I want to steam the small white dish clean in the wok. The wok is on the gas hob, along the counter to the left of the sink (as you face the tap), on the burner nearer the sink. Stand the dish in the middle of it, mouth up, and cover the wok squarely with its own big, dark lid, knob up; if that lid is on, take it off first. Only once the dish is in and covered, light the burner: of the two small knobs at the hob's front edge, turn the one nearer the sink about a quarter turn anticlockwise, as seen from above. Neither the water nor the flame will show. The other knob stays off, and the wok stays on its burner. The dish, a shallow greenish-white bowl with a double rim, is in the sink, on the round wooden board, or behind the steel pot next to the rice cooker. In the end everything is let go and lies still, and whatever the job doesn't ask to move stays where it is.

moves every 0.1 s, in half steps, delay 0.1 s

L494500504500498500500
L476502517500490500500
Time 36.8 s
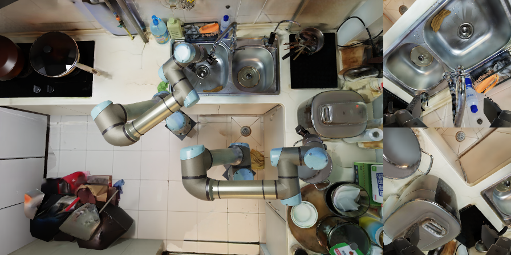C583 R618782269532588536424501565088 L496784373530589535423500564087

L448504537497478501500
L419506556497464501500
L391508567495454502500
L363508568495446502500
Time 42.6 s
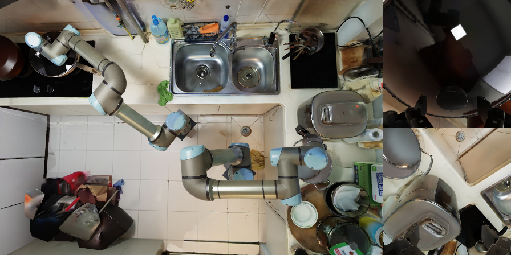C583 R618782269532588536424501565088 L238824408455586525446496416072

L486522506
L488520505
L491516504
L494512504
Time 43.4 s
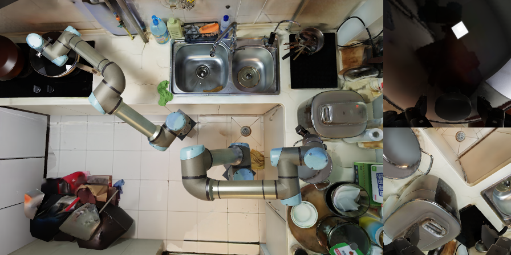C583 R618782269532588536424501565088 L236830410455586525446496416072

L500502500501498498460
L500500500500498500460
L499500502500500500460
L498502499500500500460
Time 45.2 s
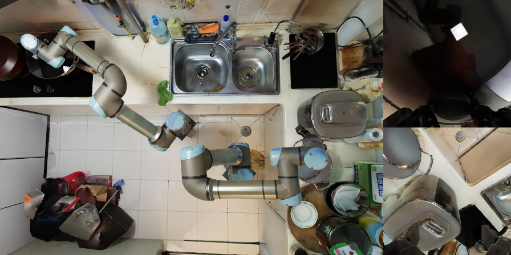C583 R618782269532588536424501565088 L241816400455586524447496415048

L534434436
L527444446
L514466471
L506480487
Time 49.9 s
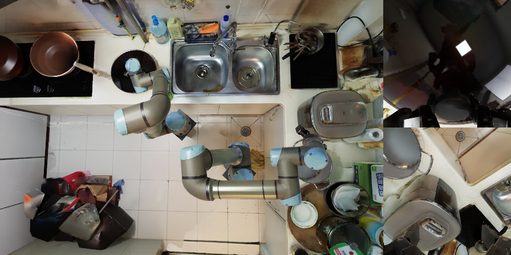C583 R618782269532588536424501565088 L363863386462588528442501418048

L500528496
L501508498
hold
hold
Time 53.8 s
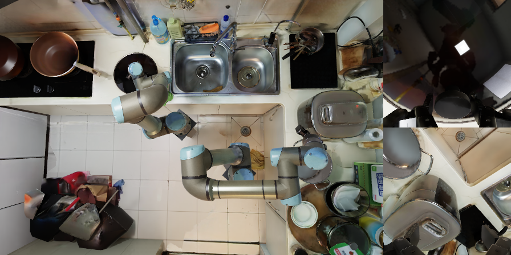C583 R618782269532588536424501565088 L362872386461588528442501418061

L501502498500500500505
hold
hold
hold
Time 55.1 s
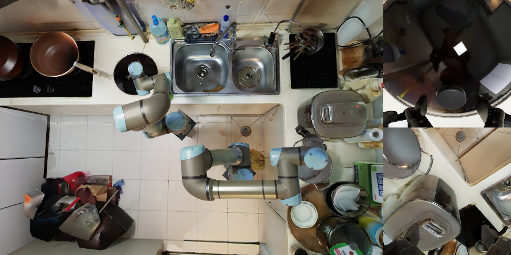C583 R618782269532588536424501565088 L366864383462588528442501418072

L535390475
L534388477
L531394478
L525412481
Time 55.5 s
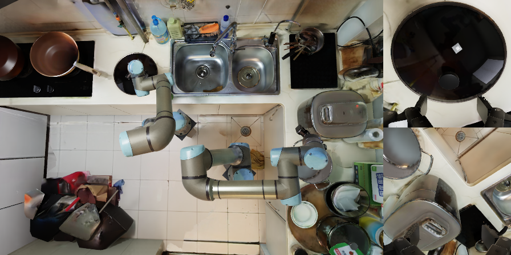C583 R618782269532588536424501565088 L372845378462588528442501418072

L521426484
L513460493
L505480498
hold
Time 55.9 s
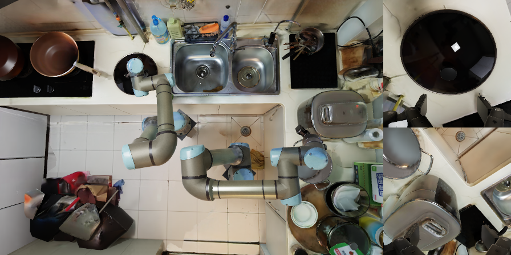C583 R618782269532588536424501565088 L375834376461588528442501418072

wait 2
R508504493499502502500
R532516476498510504500
R567534446498520508500
R599554413498532513500
R619574378498540517500
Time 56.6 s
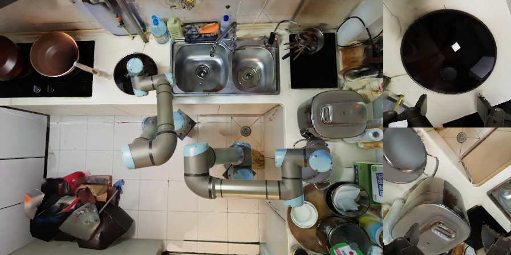C583 R625785263532589533429499571088 L375834376461588528442501418072

R626592341498548521500
R621606306499554524500
R605618275503560526500
R580628254505564527500
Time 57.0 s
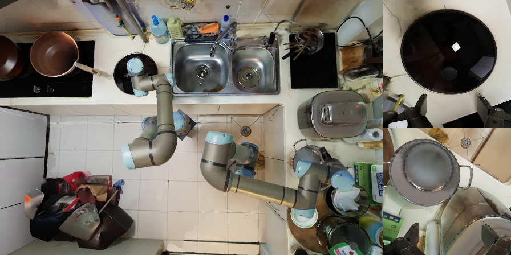C583 R645799239529593525450493586088 L375834376461588528442501418072

R548636240507566526500
R514640234509566527500
R477640241512564526500
R446636259515560523500
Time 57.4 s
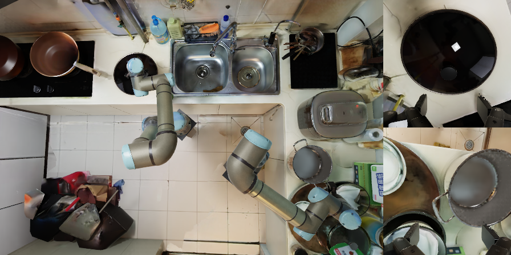C583 R655827186521596518496483598088 L375834376461588528442501418072

R422628283514556521500
R409618314513552518500
R406602348513546515500
R412586385513538511500
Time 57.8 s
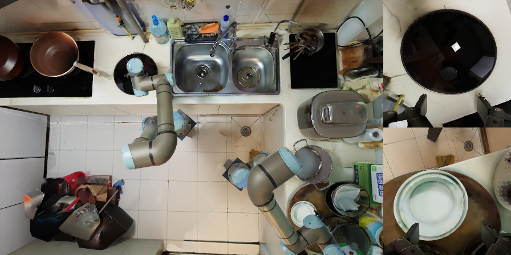C583 R641849148515597520533476591088 L375834376461588528442501418072

R429562418510528507500
R454540453506518505500
R478518480503508504500
R495506497
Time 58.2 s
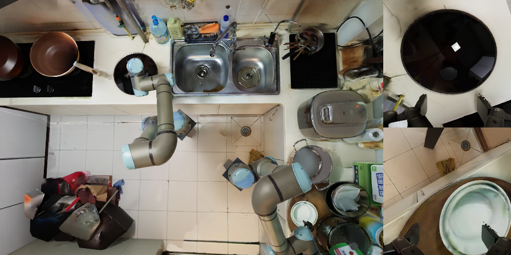C583 R630860134514596523549473583088 L375834376461588528442501418072

hold
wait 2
R503508499500500500492
R507516499500500500492
R510524498500500500480
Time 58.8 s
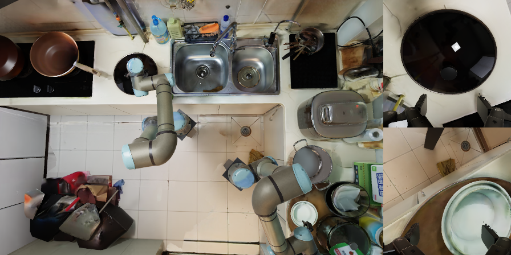C583 R630861134513596523549473583084 L375834376461588528442501418072

R511526501500500500487
R509526500500500500476
R506526501501500498488
R503528499501500498477
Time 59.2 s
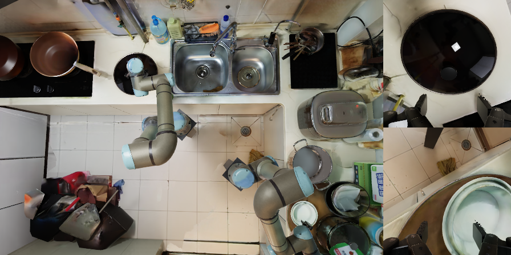C583 R631865134513596523549473583061 L375834376461588528442501418072

R502528501500500500488
R500524500500500500486
R501522503
R502516501
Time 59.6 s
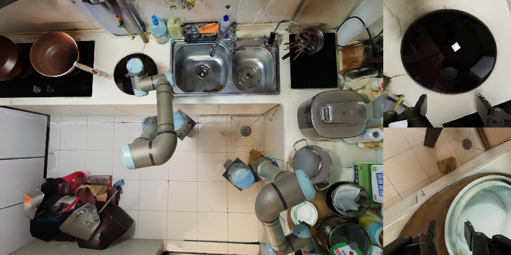C583 R631870134514596523549473583042 L375834376461588528442501418072

R502514501
R502506501
hold
R500500500500500500460
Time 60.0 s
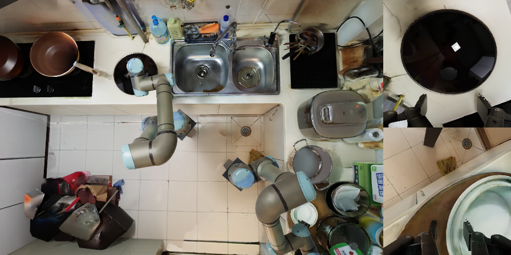C583 R631872134514596523549473583041 L375834376461588528442501418072

R500500500500500500460
R500500500500500500461
R500500500500500500476
R500500500500500500480
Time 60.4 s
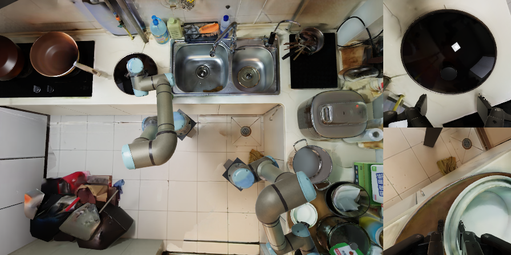C583 R632872134514596523549473583021 L375834376461588528442501418072

R500500500500500500480
R500500500500500500480
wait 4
R500486500
R500472500
R501442498
R501422498
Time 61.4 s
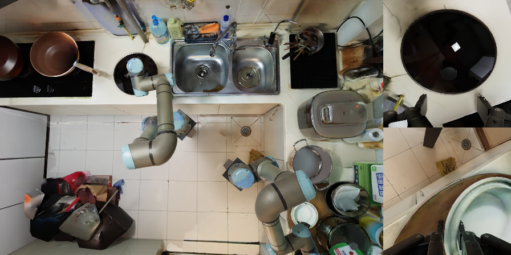C583 R631869134513596524549473583020 L375834376461588528442501418072

R501394498
R500382500
R501380516498496499490
R499386533498492499490
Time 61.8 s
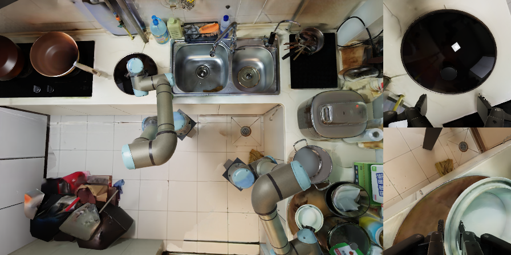C583 R631854134513596524549473583020 L375834376461588528442501418072

R499400564498486499490
R499410582500482500490
R499420602500478500490
R496420603500478500490
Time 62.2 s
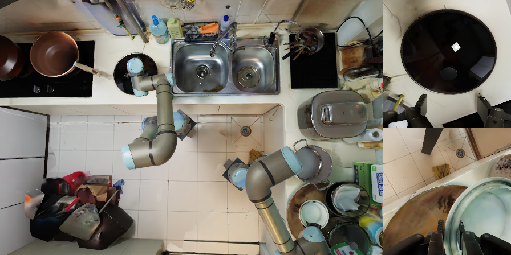C583 R631834146511596525541473587020 L375834376461588528442501418072

R495420605498478499490
R498422604498478499490
R497422606498478499490
R497422606498478499490
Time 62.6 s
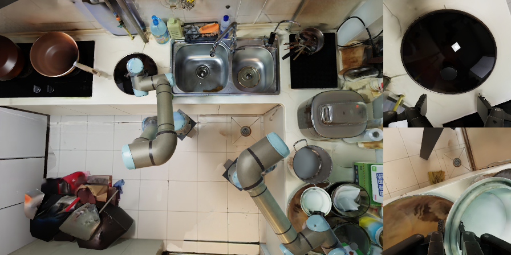C583 R631820166508596526529473592020 L375834376461588528442501418072

R497422606498478499490
R497422606500478500490
R497422606500478500490
R497422606500478500490
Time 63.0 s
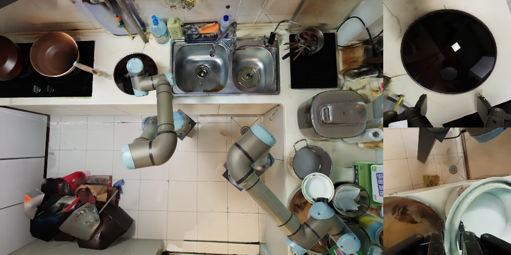C583 R630806185504596527516473595020 L375834376461588528442501418072

R499422606499478497490
R496422607501478498490
R496422607501478498490
R496422607500478500490
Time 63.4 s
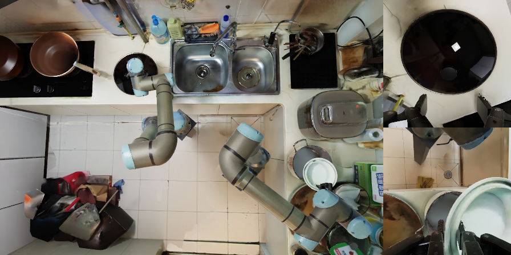C583 R629794202501596527504473596020 L375834376461588528442501418072

R497422606498478499490
R498424604500478500490
R498434590500482500490
R498444577500484500490
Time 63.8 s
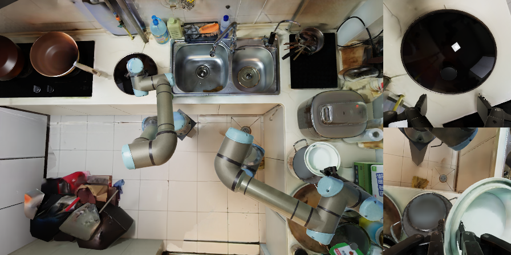C583 R629778223497596527489473596020 L375834376461588528442501418072

R498468544500492500490
R500486518
hold
hold
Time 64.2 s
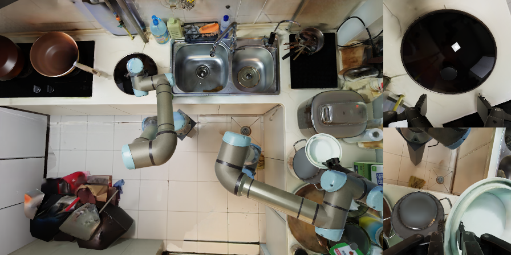C583 R628773231495596527484473595020 L375834376461588528442501418072

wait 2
R500500504
R502502519500496500490
R503504539498492499490
R504508564498488499490
R500510585498484499490
R495514605498482499490
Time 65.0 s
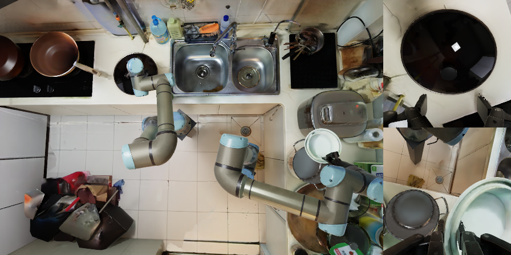C583 R629774239494596526479474594020 L375834376461588528442501418072

R486516623498478499490
R473518641498476499490
R458520653500472500490
R441522665500472500490
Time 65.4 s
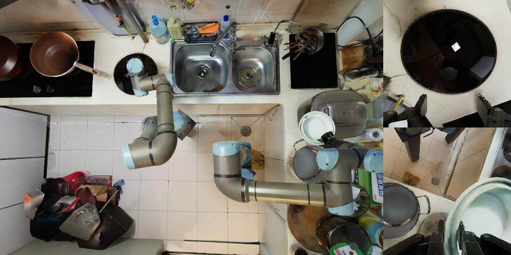C583 R626777262491597524466475590020 L375834376461588528442501418072

R420524670500472500490
R399524673498470499490
R378524669500470500490
R360524661500468500490
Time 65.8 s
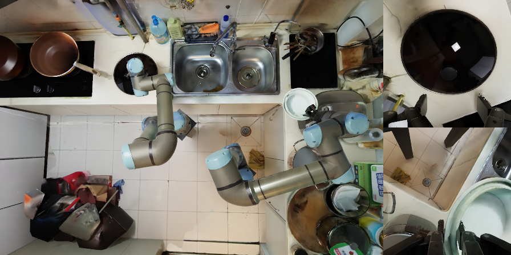C583 R610781293487597521450475583020 L375834376461588528442501418072

R346524649500470500490
R330526635500470500490
R324526616500474500490
R322524597502474501490
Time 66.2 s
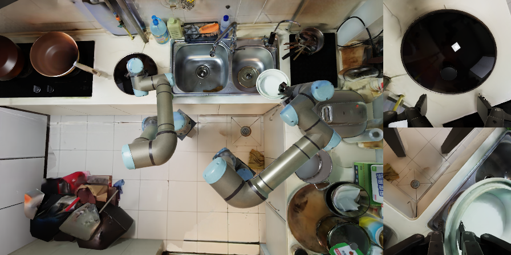C583 R582785319483597519435475571020 L375834376461588528442501418072

R328522577502476501490
R338520560502478501490
R356518542501482503490
R380514530499486502490
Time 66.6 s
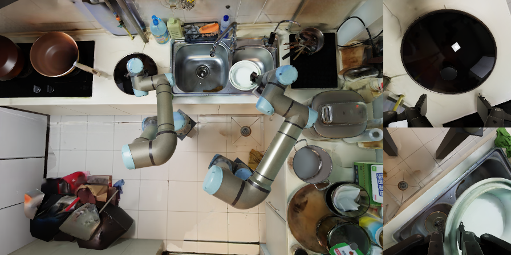C583 R551789333480597517425474561020 L375834376461588528442501418072

R411510518500490500490
R445506511500494500490
R478502505
R495500502
